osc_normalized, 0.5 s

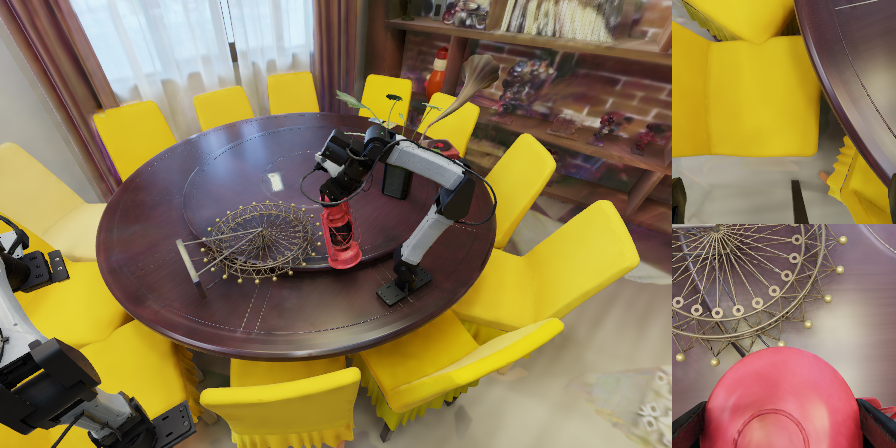R 203 -247 317, 52 16 -84, 30 -95 1, 68. L 270 449 330, 50 3 -86, 3 -100 -2, 98. Camera -424 159 861, 63 -42 -65, -56 -83 0

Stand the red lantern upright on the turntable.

[0.227, -0.323, -0.003, 0.009, -0.009, -0.004, -0.30, 0.000, 0.000, 0.000, 0.000, 0.000, 0.000, -1.00]
